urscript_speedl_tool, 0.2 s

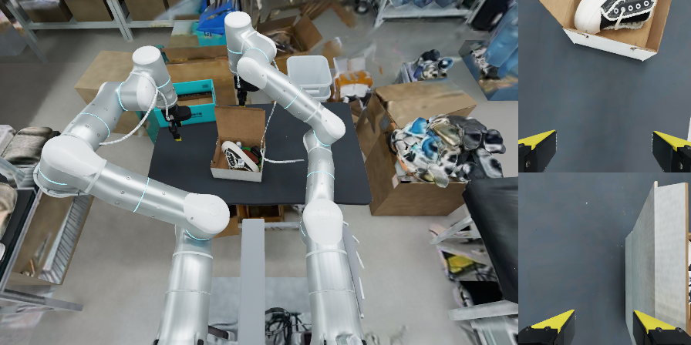R -101 962 1011, -1 100 0, -13 0 -99, 50. L -409 996 857, 0 100 0, 12 0 -99, 85. Camera 1266, -2 85 53, 100 2 0

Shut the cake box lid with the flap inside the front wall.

speedl(in_tool([-0.001, 0.054, -0.005, 0.00, 0.00, 0.00]), a=5) # right
rq_move(107) # right
speedl(in_tool([0.000, 0.000, 0.000, 0.00, 0.00, 0.00]), a=5) # left
rq_move(1) # left
